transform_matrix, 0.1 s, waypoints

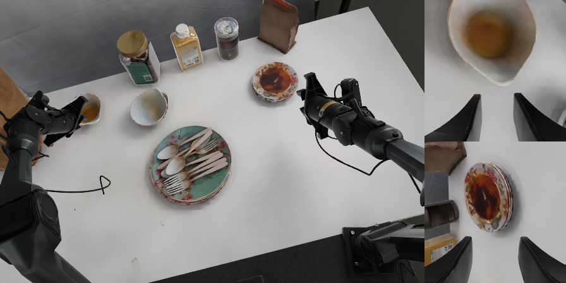R 373 -258 135, 74 9 -66, -66 -8 -75, 40. L 516 349 107, 49 -12 -86, 42 -84 35, 25. Camera -19 -13 838, 44 1 -90, -23 -97 -12
right matrix: 0.117 -0.659 0.743 0.373 -0.993 -0.079 0.086 -0.258 0.002 -0.748 -0.664 0.135; gripper: 0.040
left matrix: 0.760 0.421 0.495 0.516 0.538 -0.835 -0.116 0.349 0.364 0.354 -0.861 0.107; gripper: 0.025

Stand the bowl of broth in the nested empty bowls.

right matrix: 0.119 -0.660 0.742 0.373 -0.993 -0.083 0.085 -0.258 0.006 -0.747 -0.665 0.135
left matrix: 0.454 0.738 0.498 0.530 0.890 -0.402 -0.216 0.395 0.041 0.542 -0.840 0.094
